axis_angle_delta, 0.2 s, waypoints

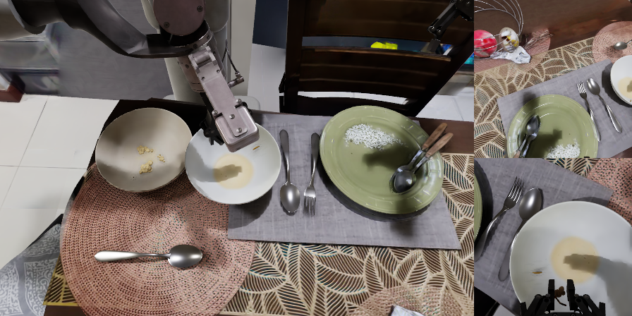R 320 102 109, 21 30 -93, 39 -90 -20, 15. L 261 434 271, 52 -23 -82, -39 -92 1, 71. Camera 585 92 552, -46 3 -89, 1 100 3

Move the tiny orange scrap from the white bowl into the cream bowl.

right position: 0.2 0.0 0.7; rotation: 0.12 -0.55 0.83 1.8; gripper: 0.8
